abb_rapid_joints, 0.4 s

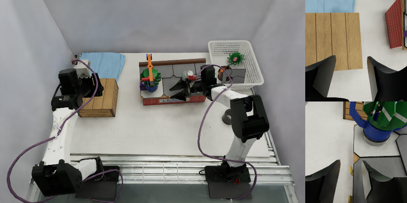R joints 14 106 63 8 -77 -40, 362 -57 159, -4 99 -13, 99 5 12, 40. L joints 6 66 63 -32 12 0, 340 307 247, 82 -12 -55, -7 -99 11, 59. Camera -157 10 958, 51 3 -86, 1 -100 -4
T_ROB_R: MoveAbsJ [13.9,105.6,63.3,8.2,-77.1,-40.3], vmax, fine, tool0;
T_ROB_R: g_MoveTo 40.0;
T_ROB_L: MoveAbsJ [6.3,66.3,63.3,-31.7,12.0,0.5], vmax, fine, tool0;
T_ROB_L: g_MoveTo 58.9;

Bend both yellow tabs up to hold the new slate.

T_ROB_R: MoveAbsJ [13.9,101.9,66.6,1.0,-77.6,-41.2], vmax, fine, tool0;
T_ROB_R: g_MoveTo 40.4;
T_ROB_L: g_MoveTo 59.6;
